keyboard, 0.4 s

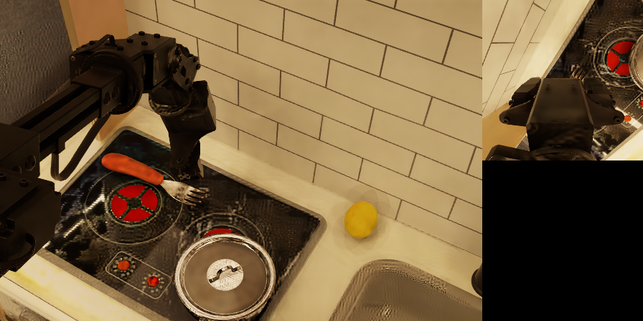R -52 514 454, 14 96 24, 4 23 -97, 52. Camera 591, 0 76 65, 100 0 0

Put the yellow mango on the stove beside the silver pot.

> d51 f1 s19 k3 q15 l3
